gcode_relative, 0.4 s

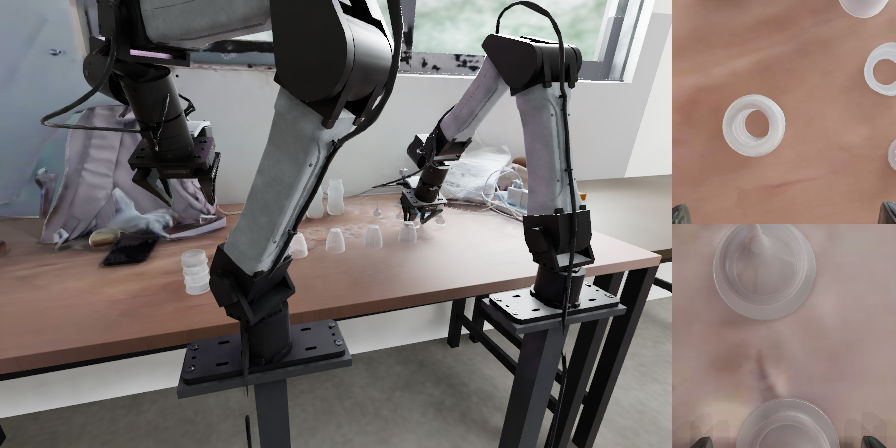R 419 -193 18, 42 4 -91, 9 -100 0, 48. L 183 329 184, 43 -7 -90, -18 -98 -1, 61. Camera -369 230 324, 91 -23 -34, -24 -97 0

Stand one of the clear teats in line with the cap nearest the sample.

T1 G91 G1 X-1.1 Y0.4 Z-0.7 A0.0 B0.1 C0.3 S15.3
T2 G91 G1 X3.1 Y2.2 Z-7.9 A0.0 B-0.1 C7.0 S61.9
